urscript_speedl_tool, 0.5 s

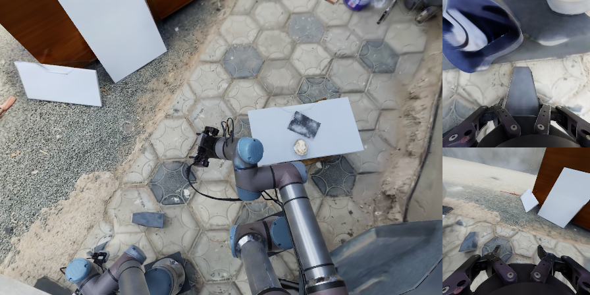R -101 963 335, -63 72 29, 29 -14 95, 88. L -484 1267 -175, -2 97 -25, -84 12 53, 73. Camera 1343, 0 95 32, 100 0 0

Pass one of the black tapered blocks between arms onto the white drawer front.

speedl(in_tool([0.000, 0.000, 0.000, 0.00, 0.00, 0.00]), a=5) # right
rq_move(0) # right
speedl(in_tool([-0.120, -0.002, -0.189, 0.02, -0.08, -0.35]), a=5) # left
rq_move(160) # left
